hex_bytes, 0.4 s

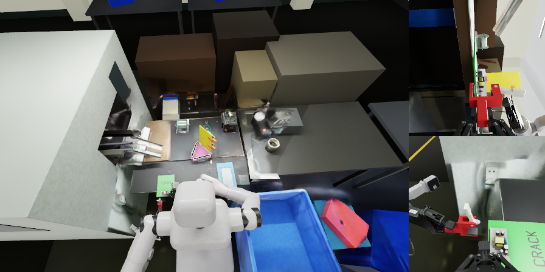R -260 1255 318, -89 43 -14, -15 0 99, 0. L -326 1317 233, 20 1 98, 1 -100 1, 16. Camera 1330, -1 85 53, 100 2 0

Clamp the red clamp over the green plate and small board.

800800800800800800FFF7347C48547FA7FF7FEFFF
